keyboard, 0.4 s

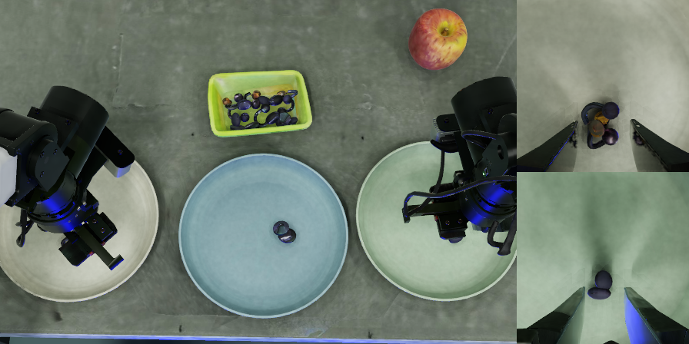R 246 832 233, 0 100 -2, 99 0 13, 25. L -202 834 224, -1 100 -3, 69 -1 -72, 33. Camera 866, 1 94 34, 100 -1 0

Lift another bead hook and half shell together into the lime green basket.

R> f10 x13 L> f10 x7
